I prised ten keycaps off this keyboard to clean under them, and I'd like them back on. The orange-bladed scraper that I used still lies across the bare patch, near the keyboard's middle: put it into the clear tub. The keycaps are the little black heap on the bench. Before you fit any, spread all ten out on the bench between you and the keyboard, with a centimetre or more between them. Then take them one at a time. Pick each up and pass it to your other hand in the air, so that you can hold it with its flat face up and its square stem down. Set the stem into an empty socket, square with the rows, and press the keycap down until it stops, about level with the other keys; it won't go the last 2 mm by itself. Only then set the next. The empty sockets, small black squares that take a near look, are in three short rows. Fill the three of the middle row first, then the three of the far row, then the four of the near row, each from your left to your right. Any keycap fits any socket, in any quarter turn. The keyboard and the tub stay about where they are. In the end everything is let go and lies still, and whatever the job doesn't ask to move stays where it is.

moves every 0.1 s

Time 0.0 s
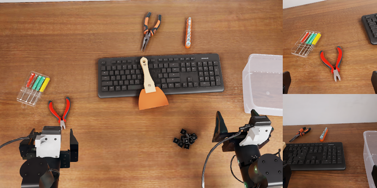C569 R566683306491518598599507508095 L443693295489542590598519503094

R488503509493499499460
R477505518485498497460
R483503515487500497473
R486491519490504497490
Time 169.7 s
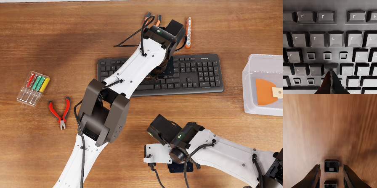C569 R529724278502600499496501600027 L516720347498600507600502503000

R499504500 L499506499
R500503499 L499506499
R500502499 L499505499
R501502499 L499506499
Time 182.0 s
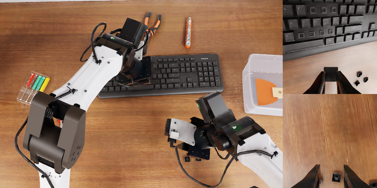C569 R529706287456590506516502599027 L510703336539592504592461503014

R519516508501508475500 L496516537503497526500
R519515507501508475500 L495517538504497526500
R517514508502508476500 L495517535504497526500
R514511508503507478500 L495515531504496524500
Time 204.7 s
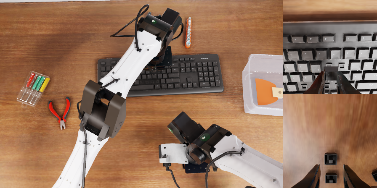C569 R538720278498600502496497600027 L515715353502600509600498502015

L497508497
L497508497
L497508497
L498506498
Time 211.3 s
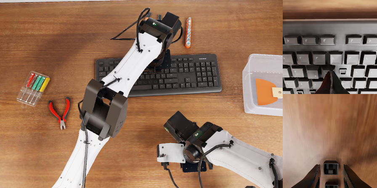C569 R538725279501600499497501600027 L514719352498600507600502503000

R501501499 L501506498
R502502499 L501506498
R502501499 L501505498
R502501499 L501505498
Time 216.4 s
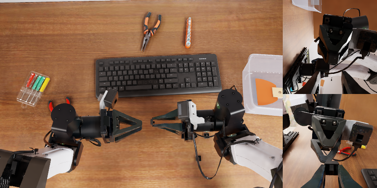C569 R509679296400506499498491600016 L504680295600501503501400504026

R492498493488498504500 L502492501503500499500
R492499494488499504500 L501493501503500500500
R494499496489500503500 L500494502503500500500
R496501497490500501500 L500494502504500500500
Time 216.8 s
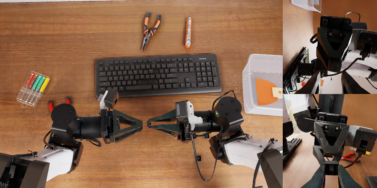C569 R507678294400501496496496600016 L504679294600501503501400505026

R498501498492501500500 L501495502504500499500
R499499498495501500500 L501496502504500499500
R499499498497501500500 L501498502
R499499498 L500501502
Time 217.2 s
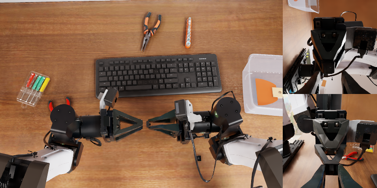C569 R507678294400501496496501600016 L504678294600500503500400500026

R499498499 L500501502
R500498500 L500502501
R500497500 L500502501
R500497499
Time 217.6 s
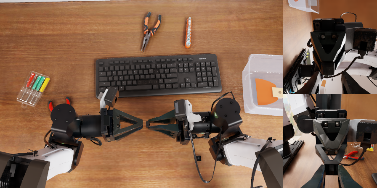C569 R507679294400501497497503600016 L504678295600500503500400500026

R500497499
hold
hold
hold
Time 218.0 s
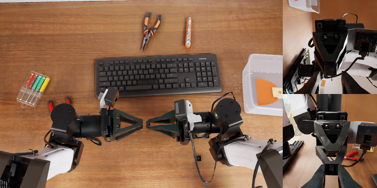C569 R507678294400501497497502600016 L504678295600500503500400501026

hold
L503500500
L506500499
L506500499
L506500500
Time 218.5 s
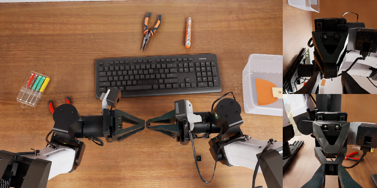C569 R507678294400501497497502600016 L506678294600500503500400501026

L507500501
L505500501
L503500502
hold
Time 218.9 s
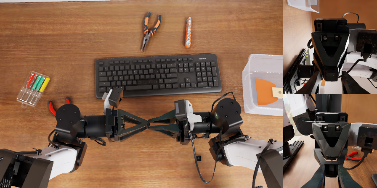C569 R507678294400501497497502600016 L507678295600501503501400501026

hold
L501500500500500500495
L501500500500500500495
L500500500500500500494
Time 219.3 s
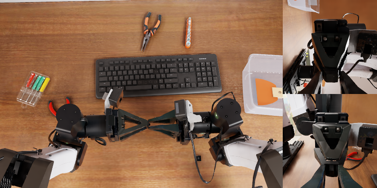C569 R507678294400501497497502600016 L507678295600501503501400501021

L500500500500500500494
L500500500500500500494
L500500500500500500494
L500500500500500501494
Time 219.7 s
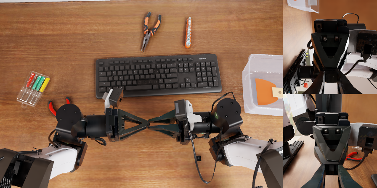C569 R507678294400501497497502600016 L507678295600501503500400501016

L500500500500500501495
L500500499501500500495
L500499499501500500507
hold
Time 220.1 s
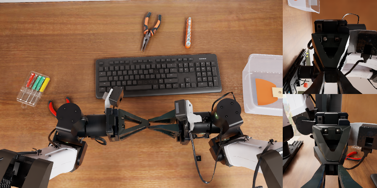C569 R507678294400501498498502600016 L507678295600501503501400501015

hold
hold
hold
hold
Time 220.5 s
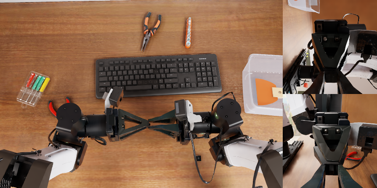C569 R507678294400501498498502600016 L507678295600501503501400501015

R500500500500500500514
R500500500500500500511
R500500500500500500505
hold
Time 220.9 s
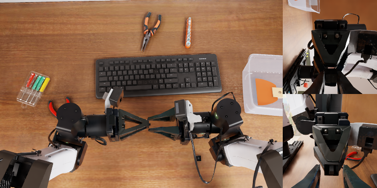C569 R507678294400501497497502600027 L507678295600501503501400501015

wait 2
R508502501500499499500 L495503504500499503500
R517503501501499497500 L490505508500499507500
R520507501505497491500 L493505519505499512500
R519505501513495487500 L498501530514500516500
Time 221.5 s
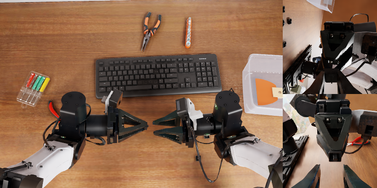C569 R510684293400509496498520598027 L506683295599512502511402519015

R517497504529492488500 L503501536520501519500
R516495510541489489500 L504503540523501520500
R516502512541489487500 L505510541520501522500
R517511514538489484500 L507518539514501523500
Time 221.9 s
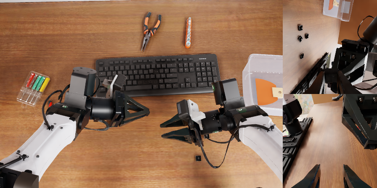C569 R516685291405530488491511599027 L508685306593536503536407510015

R517517513533489482500 L507520539511501524500
R518520513527490480500 L506520540509501525500
R519521512522491479500 L505521540507500525500
R520521511518492478500 L505521540506499525500
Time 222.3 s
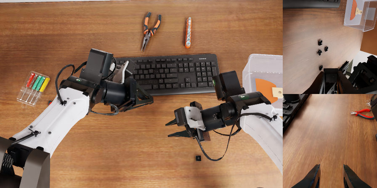C569 R521691293415551487480491598027 L511690316581559503559419504015

R521522510515493477500 L504523539505499525500
R521522509513494477500 L504523538503498526500
R522521508512494477500 L503524539503498526500
R521520507511495476500 L503524539503498526500
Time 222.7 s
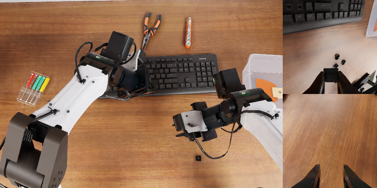C569 R527698294430571490471484594027 L513696326562578504578438503015

R520519506511494476500 L502524539503498526500
R521517506511494476500 L502525539502497526500
R522515507511495476500 L502525539502497526500
R522514507511495476500 L501525539502497526500
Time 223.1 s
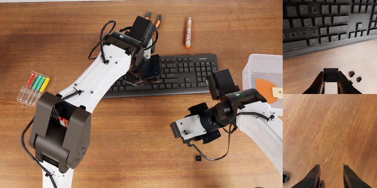C569 R532704294447584492462484591027 L515700335542591504591458502015

R522514507511495476500 L501526539502497526500
R523514507511495476500 L501526539503497526500
R524515507511495476500 L500527537503496526500
R524516506511495476500 L499528535503496526500
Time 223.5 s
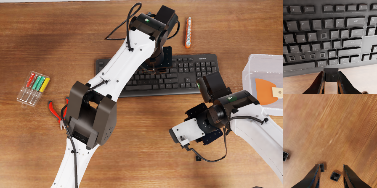C569 R537708295469595498452486587027 L518705345517599503599483500015

R523517503510496476500 L498533528504496518500
R521516501508497478500 L498538522505496510500
R519514502507498481500 L495534512502495506500
R515510501505500487500 L496522509502495503500
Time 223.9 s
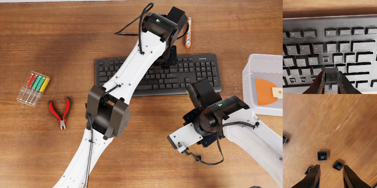C569 R542713297490599507443488581027 L519714352503600508600497500015

R512512500500501491500 L495519502499496503500
R510515498498502494500 L494510499498496503500
R508517498496502495500 L496503502500496501500
R507516496495502496500 L497503503501496501500
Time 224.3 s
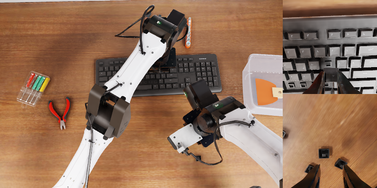C569 R543715297495600507442491581027 L518716352502600507600498501015

R507516496495502496500 L497506502500496501500
R506515497496502496500 L496506500499497501500
R507515497496502496500 L497504500
R507513496496502497500 L498504500
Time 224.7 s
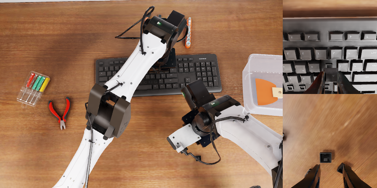C569 R544718297497600505442494581027 L518717352501600507600499503015

R506510496497502497500 L498501501
R506507496497502498500
R506507496497502498500
R506507496498502498500
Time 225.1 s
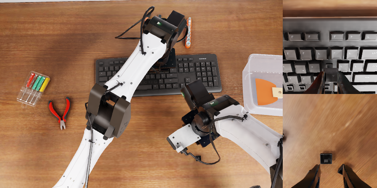C569 R544719297498600504442495581027 L518717352500600506600499503015

R505506496498501498500
R504505497
R503503499
R502502499
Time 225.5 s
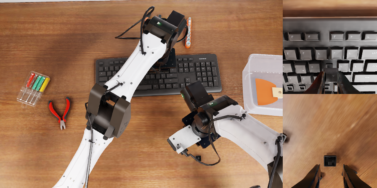C569 R545720296499600503442497581027 L518717352500600506600499503015

hold
hold
hold
hold
hold
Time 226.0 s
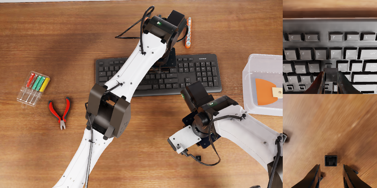C569 R545720296499600503443498582027 L518717352501600507600499503015

L499503501500500501500
L498504502501500502500
L498506501
L497509499499500503500
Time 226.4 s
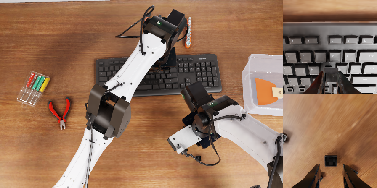C569 R545720296499600503443498582027 L518717353501600509600499504015

L496510497498500503500
L497509498
L498508498
L497508496498500502500
L497508497498500502500
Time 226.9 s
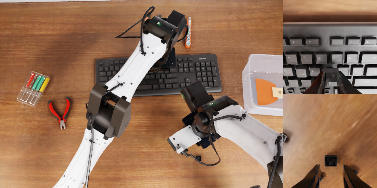C569 R545720296499600503443498582027 L518718353500600509600500504015

L497508497
L498507497
L498507497
L498507497
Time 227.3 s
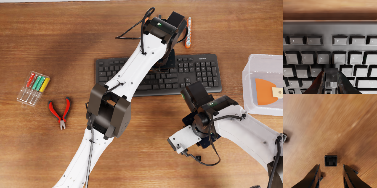C569 R545720296499600503443498582027 L517719353498600507600501504015

L499503499
hold
hold
hold
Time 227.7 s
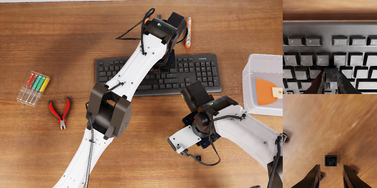C569 R545720296499600503443498582027 L517720353498600507600501504015

L500493501501500499514
L501485503502500498500
L502479504504500498496
L504473506506500497494
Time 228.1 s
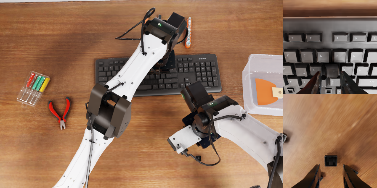C569 R545720296499600503443498582027 L517719352498600506600502503023

L505469508507500496495
L505464509508500495500
L506461509508500494500
L506458509509500494500
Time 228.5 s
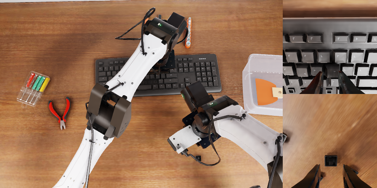C569 R545720296499600503443498582027 L517719352498600507600502503019

L507457509509500494500
L506459509508500494500
L505466508507500495495
L505474507506500495495
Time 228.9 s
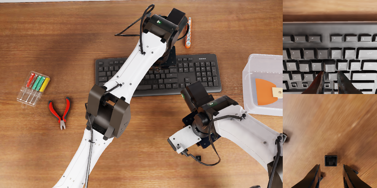C569 R545720296499600503443498582027 L517715353500600510600500503016

L504485504504500497494
L502492502502500498495
L502494501501500498495
L502495502501500498495
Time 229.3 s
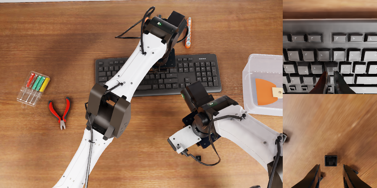C569 R545720296499600503443498582027 L517718352498600508600502503008

L503498502501500499495
L502502502500500499495
L502502502
R501504500499501500500 L502504502
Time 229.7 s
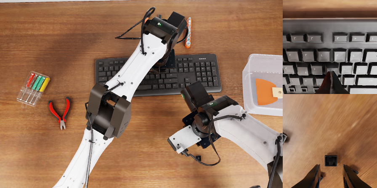C569 R545721296499600503443497582027 L517719352498600507600502503000

R501507501498501499500 L502504501500500499500
R501509501 L501505500499500500507
R501507501 L501503500
R500506501499500500500 L502504501
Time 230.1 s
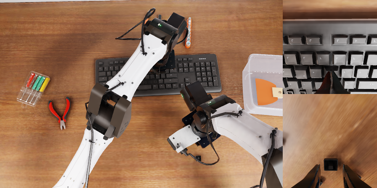C569 R545723297500600501443499582027 L517720352498600507600502503000

R501507500498500499500 L502505501
R500508499 L501506499
R500504500 L501505499
L501505499
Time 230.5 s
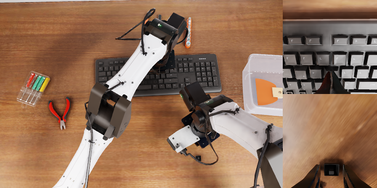C569 R545725296501600499443501582027 L517720352498600507600502503000

L500505499
L500505499
L501505499
L501505499
